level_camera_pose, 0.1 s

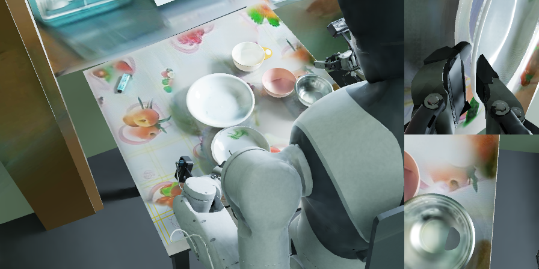R 385 1094 1007, -41 60 69, 86 1 50, 121. L 79 1203 682, 38 60 70, 28 -80 53, 3. Camera 1242, 0 83 55, 100 0 0
R596773502459560569586501550121 L520801420538560570528420553003

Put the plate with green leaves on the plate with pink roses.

L519801422538560570528420553000
